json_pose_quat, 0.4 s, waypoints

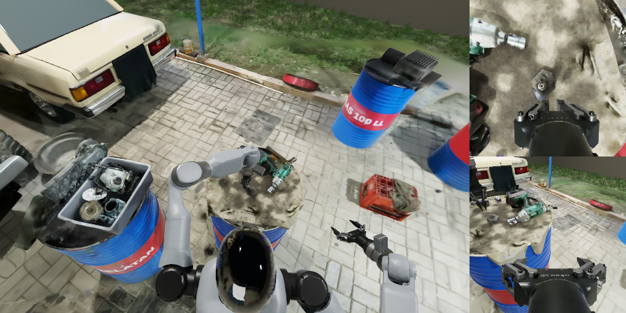R 302 -479 158, 77 27 -57, 35 -94 3, 102. L 537 -26 61, 0 0 -100, -89 46 -1, 16. Camera -107 26 1173, 62 2 -79, 4 -100 1
{"right": {"position": [0.302, -0.479, 0.158], "rotation": [0.070, -0.872, -0.162, -0.456], "gripper": 0.102}, "left": {"position": [0.537, -0.026, 0.061], "rotation": [0.001, -0.517, 0.856, -0.003], "gripper": 0.016}}

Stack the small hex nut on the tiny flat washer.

{"left": {"position": [0.509, 0.043, 0.054], "rotation": [0.001, -0.588, 0.809, -0.002], "gripper": 0.023}}
